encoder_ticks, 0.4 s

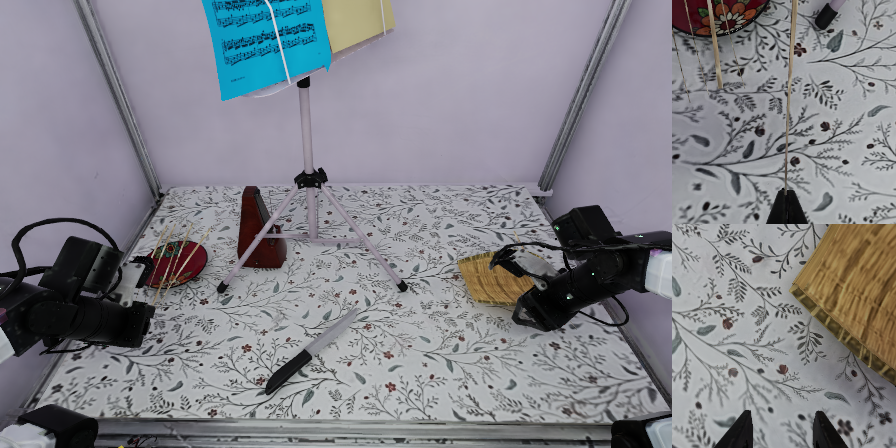R joints 11 68 44 -45 -11 -23, 239 -318 98, 31 24 -92, 60 -80 -1, 34. L joints -16 45 34 -50 -4 -8, 197 354 113, 49 -7 -87, -13 -99 0, 1. Camera -177 8 663, 76 2 -65, 2 -100 -2
2179,2816,2544,1530,1927,1782,34,1866,2561,2435,1478,2007,1960,1

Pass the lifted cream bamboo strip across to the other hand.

2309,2849,2623,1518,1884,1778,36,1702,2462,2453,1313,2014,1955,0
